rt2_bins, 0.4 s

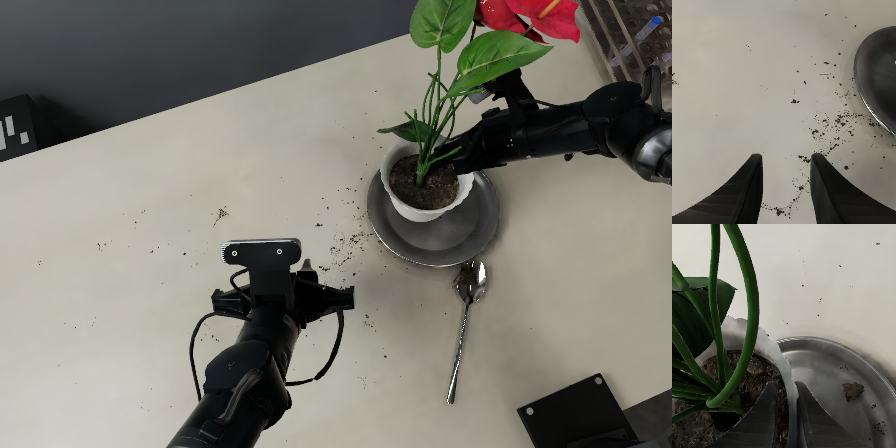R 448 -277 115, 46 54 -70, 37 -84 -40, 8. L 363 -20 111, 62 -35 -71, -38 -92 12, 27. Camera 155 4 749, 36 -14 -92, -37 -93 0

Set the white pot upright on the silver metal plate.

0 123 116 121 128 127 122 255 128 128 128 128 127 128 183
